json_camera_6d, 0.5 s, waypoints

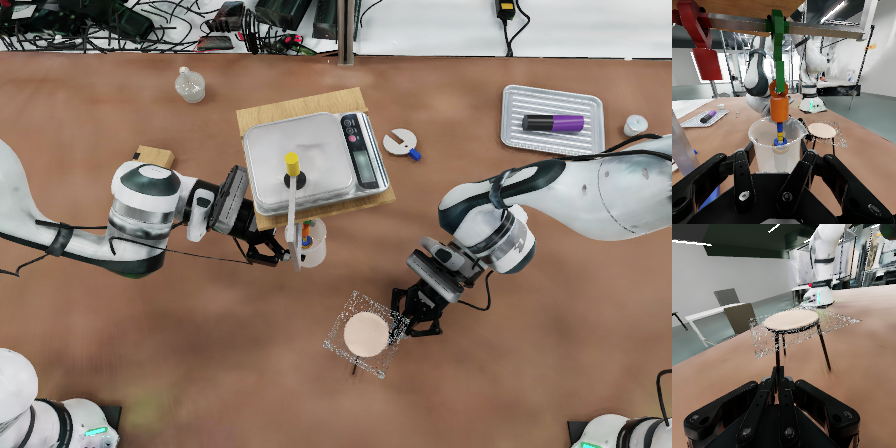R 113 229 954, -66 75 6, -65 -60 47, 6. L -54 30 893, 94 32 10, -26 88 -40, 68. Camera 1023, -1 -42 -91
{"right": {"position": [0.113, 0.229, 0.954], "rotation": [-0.384, -0.270, -0.883, -0.646, -0.605, 0.466], "gripper": 0.006}, "left": {"position": [-0.054, 0.030, 0.893], "rotation": [0.210, -0.350, -0.913, -0.256, 0.882, -0.396], "gripper": 0.068}}

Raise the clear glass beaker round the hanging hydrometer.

{"right": {"position": [0.113, 0.229, 0.954], "rotation": [-0.382, -0.270, -0.884, -0.646, -0.605, 0.465], "gripper": 0.000}, "left": {"position": [-0.057, 0.035, 0.893], "rotation": [0.233, -0.347, -0.909, -0.262, 0.878, -0.402], "gripper": 0.028}}
